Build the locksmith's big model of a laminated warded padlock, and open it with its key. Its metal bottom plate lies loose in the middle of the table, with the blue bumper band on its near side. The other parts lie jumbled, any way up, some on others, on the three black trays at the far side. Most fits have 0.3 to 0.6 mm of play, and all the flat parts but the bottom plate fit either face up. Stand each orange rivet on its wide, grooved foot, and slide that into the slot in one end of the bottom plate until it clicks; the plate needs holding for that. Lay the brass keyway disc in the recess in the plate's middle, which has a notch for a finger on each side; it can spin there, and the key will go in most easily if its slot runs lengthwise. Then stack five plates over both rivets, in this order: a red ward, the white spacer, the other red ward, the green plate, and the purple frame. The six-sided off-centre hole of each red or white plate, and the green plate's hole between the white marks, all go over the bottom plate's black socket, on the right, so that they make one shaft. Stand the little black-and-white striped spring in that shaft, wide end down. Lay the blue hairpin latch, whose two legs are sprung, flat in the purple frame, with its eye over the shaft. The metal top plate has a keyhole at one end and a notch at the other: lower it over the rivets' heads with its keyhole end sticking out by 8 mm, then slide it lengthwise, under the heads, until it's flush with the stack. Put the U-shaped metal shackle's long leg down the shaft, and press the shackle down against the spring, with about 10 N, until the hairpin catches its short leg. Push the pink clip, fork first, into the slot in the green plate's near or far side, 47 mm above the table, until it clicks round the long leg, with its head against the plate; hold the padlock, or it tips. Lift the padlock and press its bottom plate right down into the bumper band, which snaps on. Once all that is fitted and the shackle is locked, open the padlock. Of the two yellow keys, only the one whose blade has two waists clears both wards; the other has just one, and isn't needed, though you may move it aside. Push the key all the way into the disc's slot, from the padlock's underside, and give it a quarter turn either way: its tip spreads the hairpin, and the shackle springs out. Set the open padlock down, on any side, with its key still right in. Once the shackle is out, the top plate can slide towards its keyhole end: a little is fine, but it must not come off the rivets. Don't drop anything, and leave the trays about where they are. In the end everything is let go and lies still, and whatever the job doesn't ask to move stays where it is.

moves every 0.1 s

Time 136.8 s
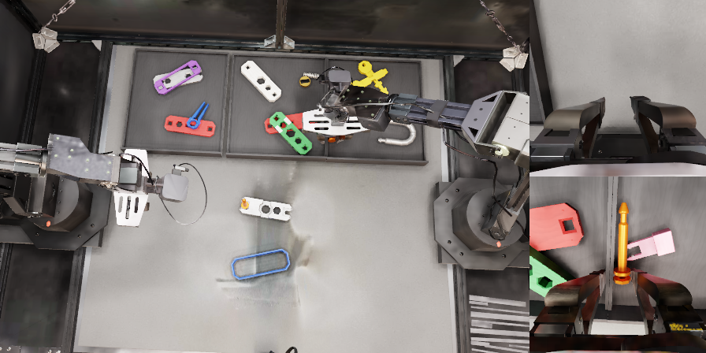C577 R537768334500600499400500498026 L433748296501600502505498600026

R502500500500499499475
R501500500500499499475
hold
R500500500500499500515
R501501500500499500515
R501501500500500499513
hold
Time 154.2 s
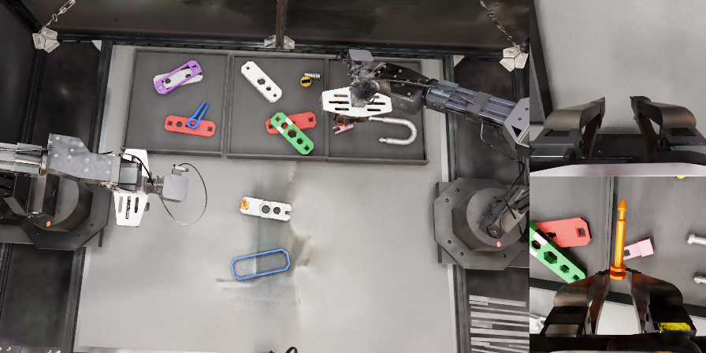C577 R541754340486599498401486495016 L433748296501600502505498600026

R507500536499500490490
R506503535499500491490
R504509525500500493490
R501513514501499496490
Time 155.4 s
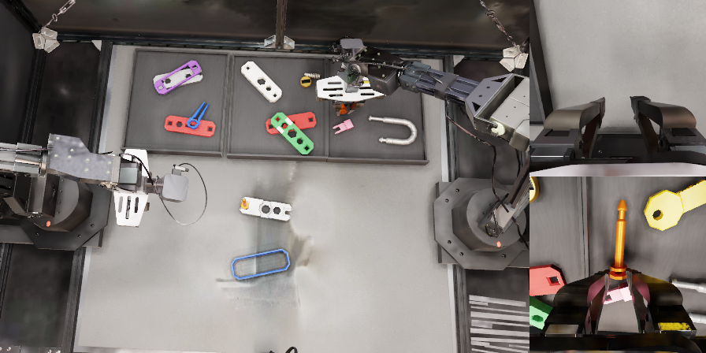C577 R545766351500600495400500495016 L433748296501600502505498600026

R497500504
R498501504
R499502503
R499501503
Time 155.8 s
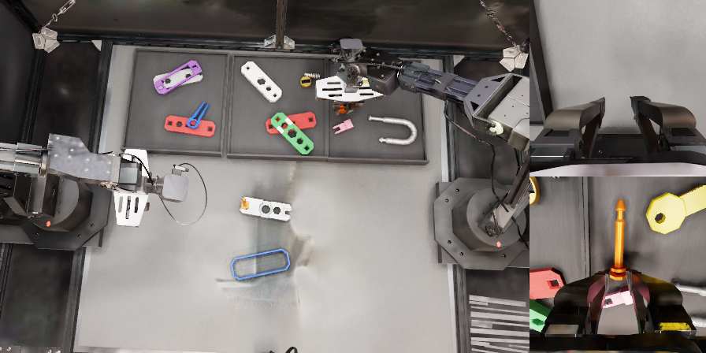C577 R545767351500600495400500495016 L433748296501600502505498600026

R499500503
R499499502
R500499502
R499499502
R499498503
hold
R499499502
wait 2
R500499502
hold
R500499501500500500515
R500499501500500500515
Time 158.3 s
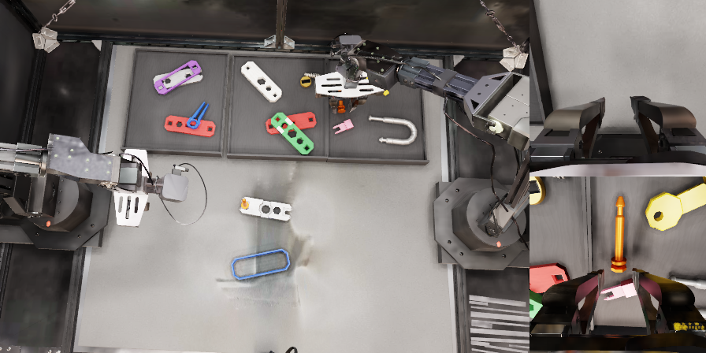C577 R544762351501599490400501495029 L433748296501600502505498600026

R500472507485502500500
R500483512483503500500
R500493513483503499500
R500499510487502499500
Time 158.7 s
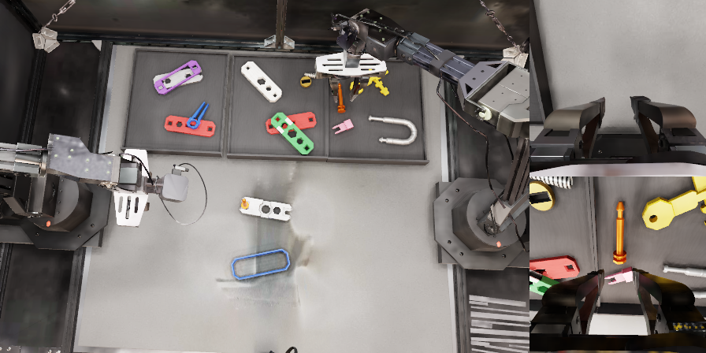C577 R544756355500596472400500497029 L433748296501600502505498600026

R500502507491501499500
R500505504493501499500
R500507503494501500500
R500507504494501500500
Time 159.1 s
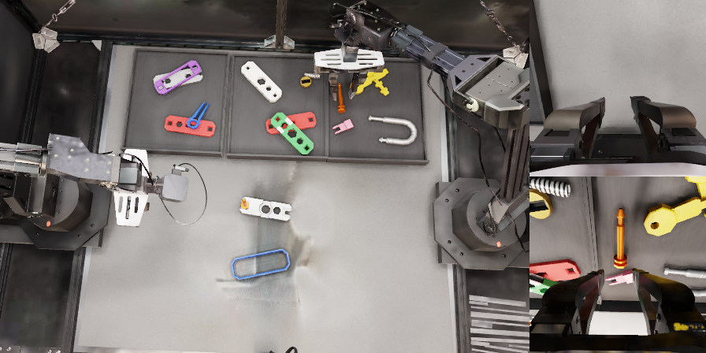C577 R544758357501593464400500498029 L433748296501600502505498600026

R501507505494501500500
R501507503495500500500
R501504501497500500500
hold
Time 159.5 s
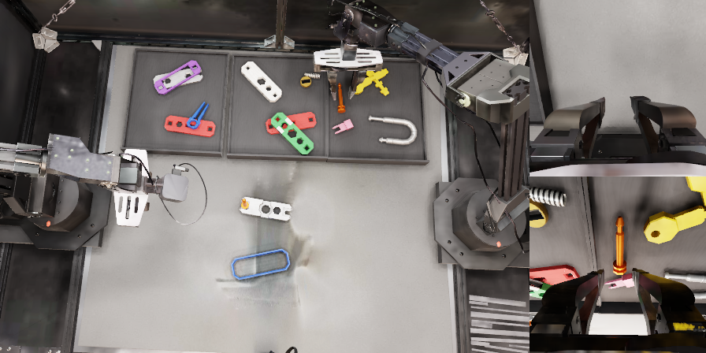C577 R544760358501591459400500498029 L433748296501600502505498600026

hold
hold
R500504501
R500508502
R500510502
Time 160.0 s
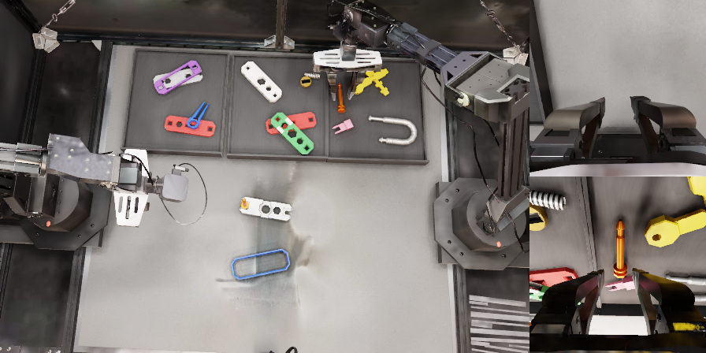C577 R544761358501591459400500498029 L433748296501600502505498600026

R501510501
R501510501
R501509500
R502508500
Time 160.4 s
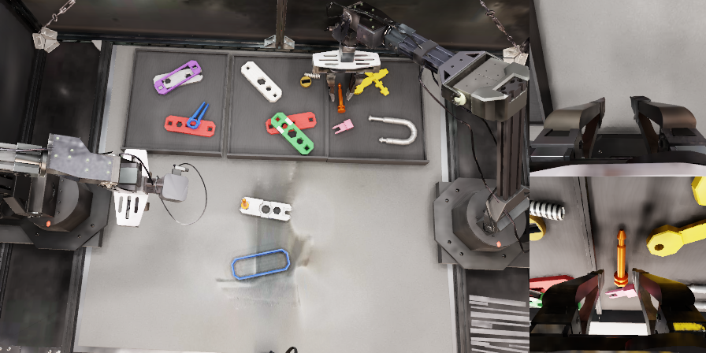C577 R543764358501591460400500498029 L433748296501600502505498600026

R501508498
R502507498
R503506498
R503504497
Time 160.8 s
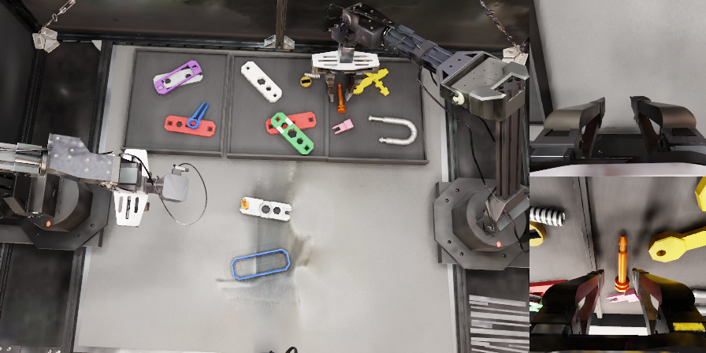C577 R543766359500592460400499498029 L433748296501600502505498600026

R503503497
R503502497
R502502497
R503502498
R502502498
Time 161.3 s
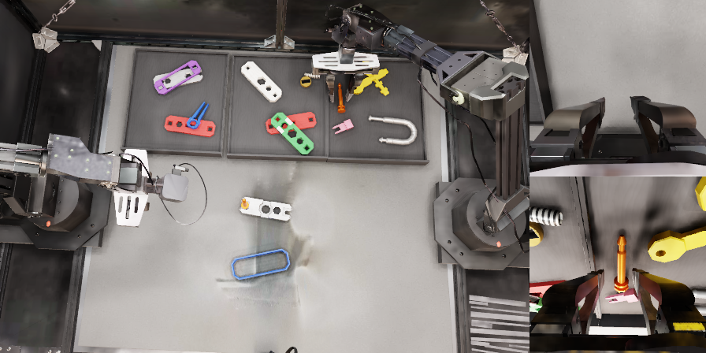C577 R543766358500591459400500498029 L433748296501600502505498600026

R502501498
hold
hold
hold
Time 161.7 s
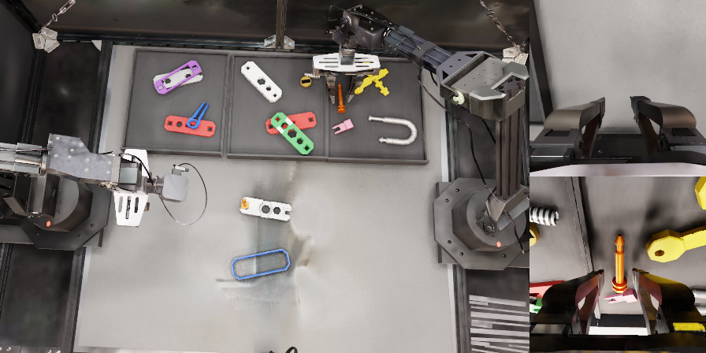C577 R544766358501591459400500498029 L433748296501600502505498600026

R500500501500500500471
R499499501500500500471
R500500500500500500484
R500500500500500500494
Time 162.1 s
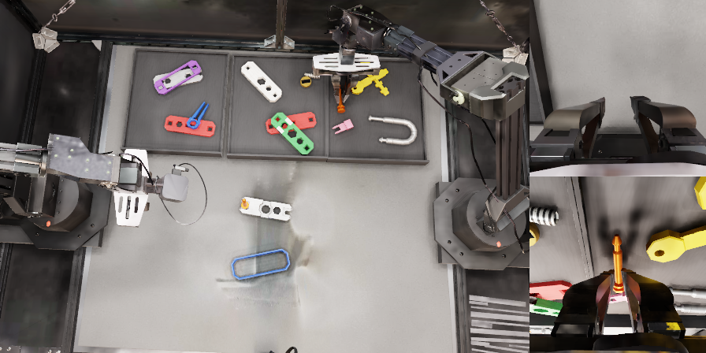C577 R544766358501591459400500498006 L433748296501600502505498600026

R500500500500500500494
R500500500500500500494
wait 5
R499480500501500501494 L507481501499500498500
R499458499503499503494 L512462501499501497500
R497455496507498507494 L526467501499502495500
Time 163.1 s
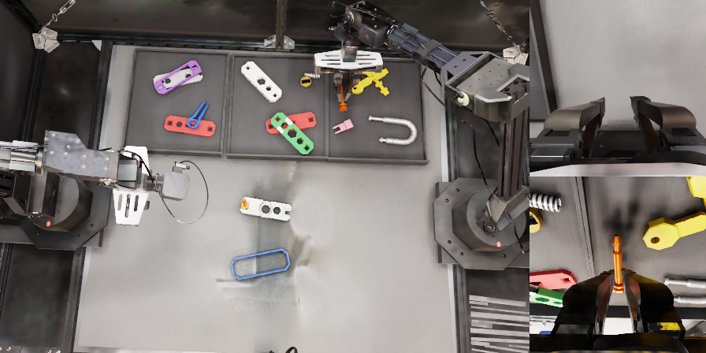C577 R544760358500592460400499497006 L435741295503600501506499600026

R494461492511497509494 L537482501499502493500
R494472489512497510494 L540494501500502494500
R491480482513496510494 L542497502500502494500
R490485478513495510495 L545497502500502493500
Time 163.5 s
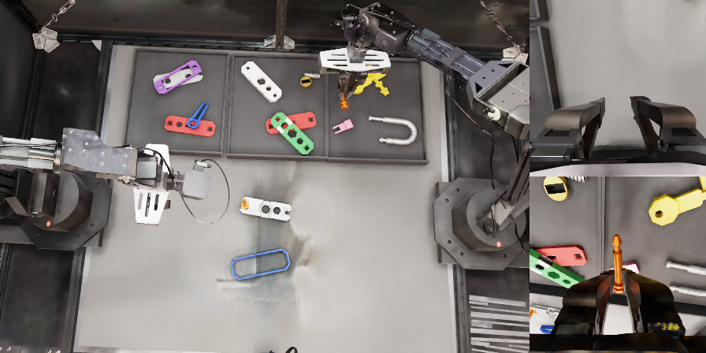C577 R543751354491596473401489494006 L449739295509600500508499600026

R491489477512496509495 L543497502499502493500
R490492477513495509495 L544497501499502492526
R491496476513496509495 L544496502499502492526
R490497477513496509494 L544496503500501492515
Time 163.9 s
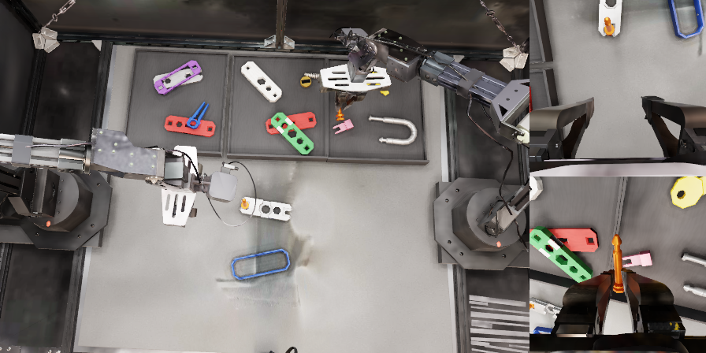C577 R540750346483598487403481487006 L463739294516599499511499599051

R491498475513496508495 L544496503500501492500
R491498476514496508495 L545496504500502492500
R491498476513496508495 L544495504500502492500
R491499476514495508495 L543499504499501492500
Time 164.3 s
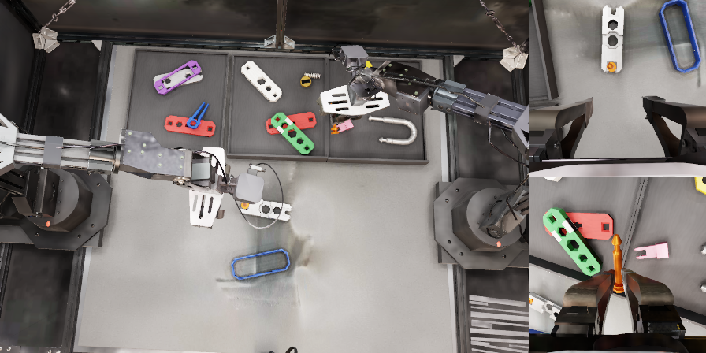C577 R537749338475597502405476479006 L477740293523597498514499599052

R491499475515496508495 L543503504499501492500
R491499477514496507495 L539504504500501492500
R491499477513495506495 L525515504500501493500
R492499477514495506495 L514526503500502493500
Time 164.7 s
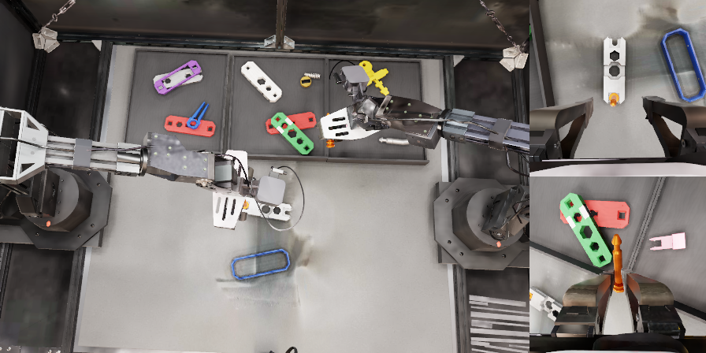C577 R534749330468593517408473472006 L489745293530595496516499599052

R491500477514495506495 L506531504500501493500
R491500476515494506495 L501536504500500495500
R492501476515494505495 L500538505
R491500476515494505495 L499537504
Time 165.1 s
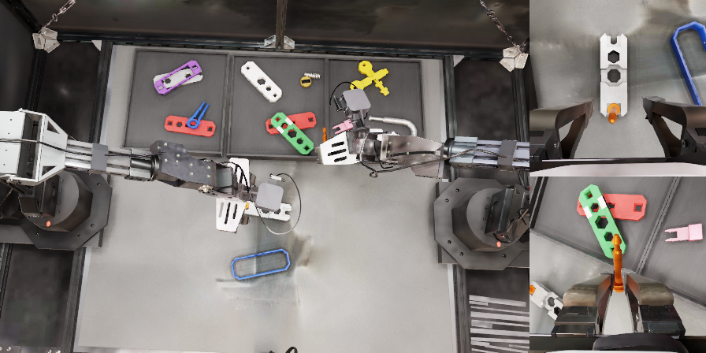C577 R531749322462587531410472466006 L490759293534594495518498598052

R490500472517493505495 L500522504
R489501468520492505495 L499508504
R489501464523492504495 L499500504
R488502464525492504495 L499498504
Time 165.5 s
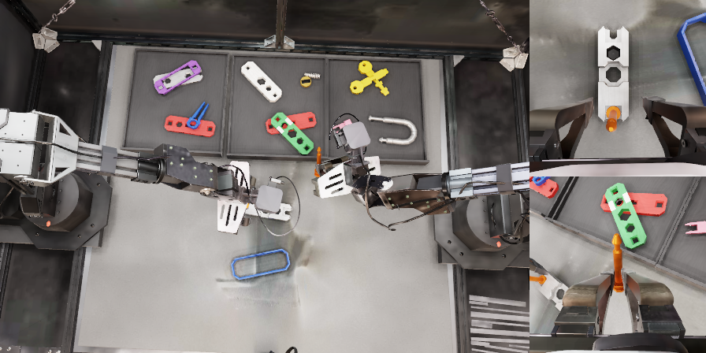C577 R527748311455575548413475458006 L490763293534594495518499598052

R489503465525493503495 L499497503
R489502466525494503495 L499497503
R490502465525495502495 L500497503
R488501465524496503495 L500497502
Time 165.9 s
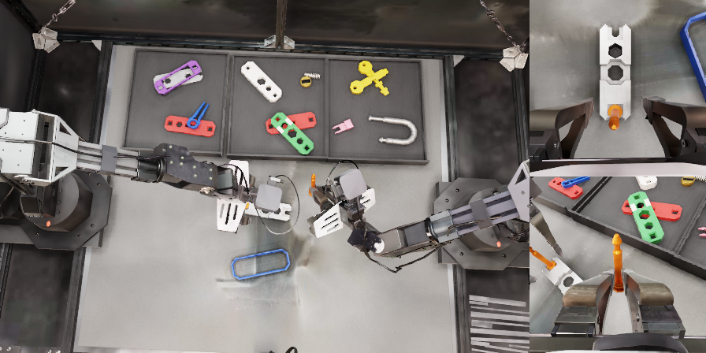C577 R524749299451558565416486448006 L489764294534594495517499599052

R487505466524497503495 L501497501
R489509471522498504495 L501496500
R491508478516498503495 L501497501
R494512487510499502495 L501498500
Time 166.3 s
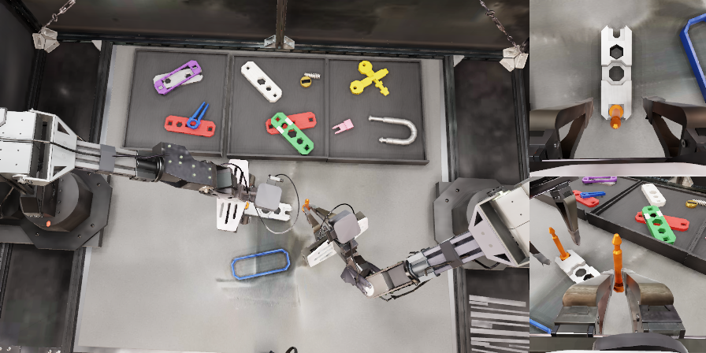C577 R520752290449542575417497445006 L490763294535594496517498599052

R496515494506499501495
R497515496505499501495
R497513495504499501495
R498511496504499501495
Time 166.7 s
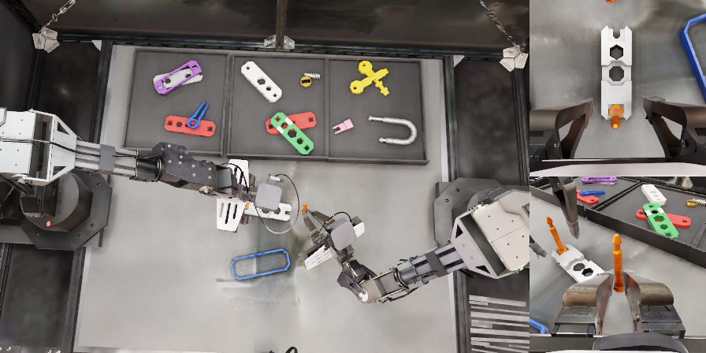C577 R520756289449538577416499445006 L490763294535594496517498599052

R498509496503499501495
R498508496503499501495
R499508496503499501495
R498509496503499501495
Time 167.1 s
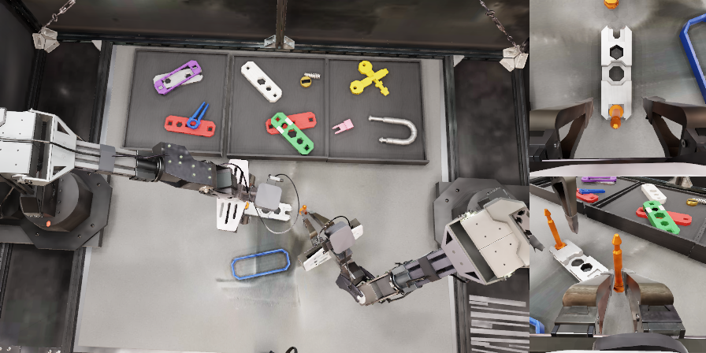C577 R520759289449536578416500446006 L490763294535594496517498599052

R498506496
R499503497
R499501496
R499501497
R499500498
R499501497
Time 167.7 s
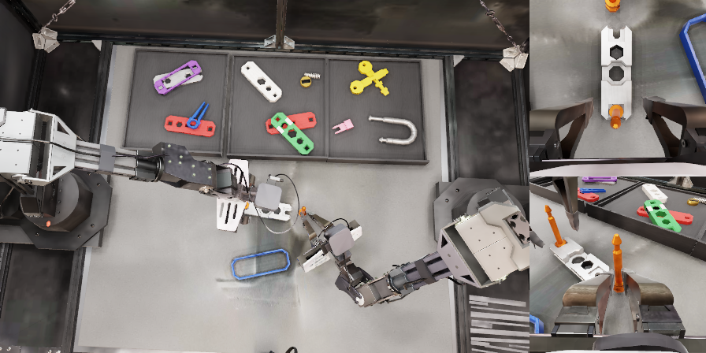C577 R519760289449535579416501445006 L490763294535594496517498599052

R499501497
hold
hold
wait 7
L500505500
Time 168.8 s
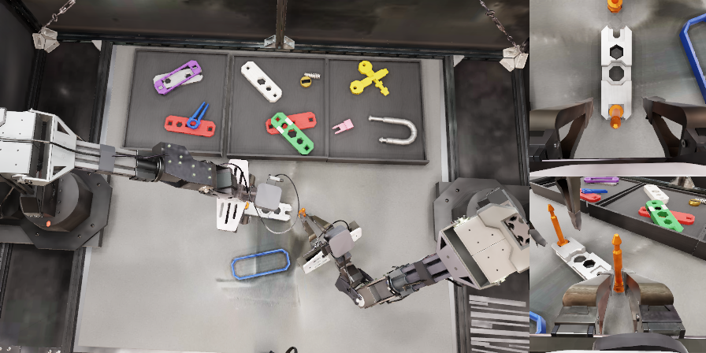C577 R519760288448534579417501445006 L490763294535594496517498599052

L500509500
L500509501
L499512500
L499512500
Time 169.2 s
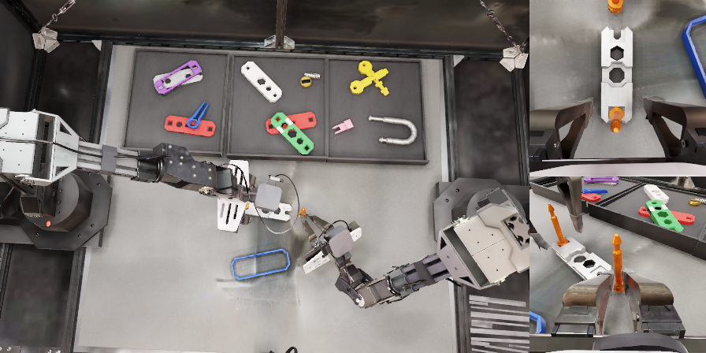C577 R519760288448534579417501445006 L490764294536593496517498599052

L498513500
L498512500
L498511500
L498511500
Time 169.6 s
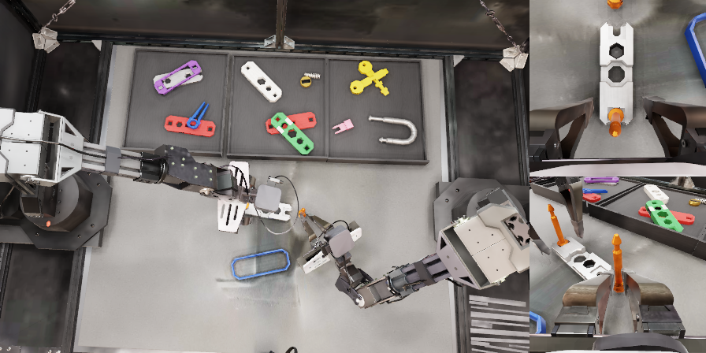C577 R519760288448534579417501445006 L490767294536593496517498599052

L498509500
L498507500
L498506500
L498506500
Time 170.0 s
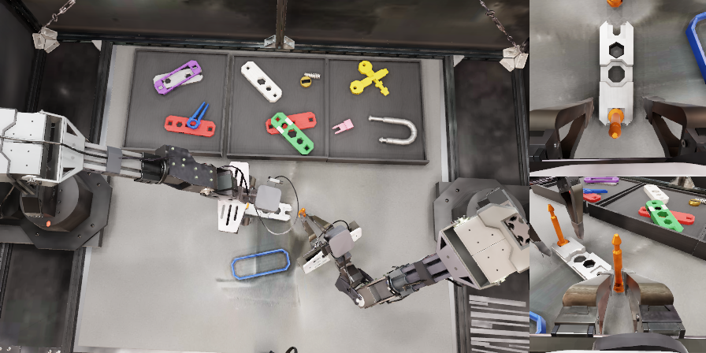C577 R519760288448534579417501445006 L490767294536593496517498599052

L499506500
L498504500
L499502500
hold
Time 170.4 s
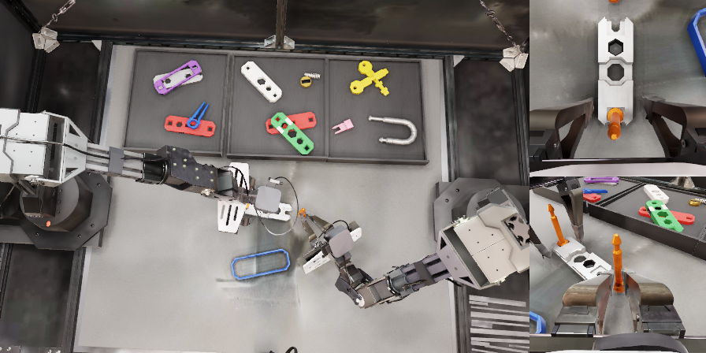C577 R519760288448534579417501445006 L490769294535594495517498599052

hold
L500501500500500501460
L500501501500500501460
L500500501500500500462
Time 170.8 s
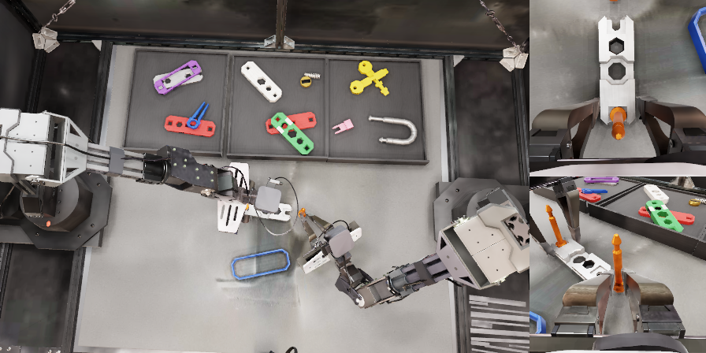C577 R519760288448534579417501445006 L489769294535594495517498598038

L501500501500500500463
L501500500500500500463
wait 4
R499503500
R498506501
R497508501500499501495
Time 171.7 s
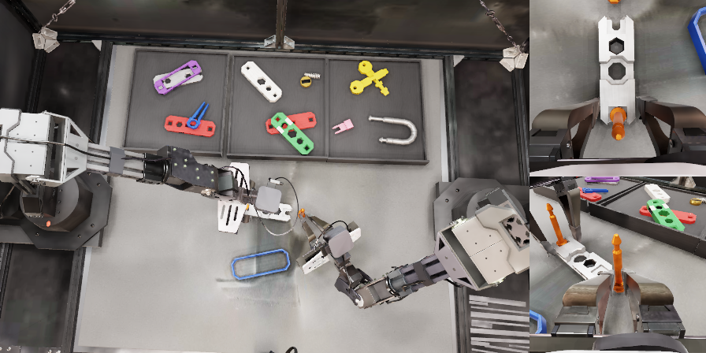C577 R519761288448534578417500444006 L490769294535594495517498598038

R498506501
R498506502
R498506503
R498505503500500501495
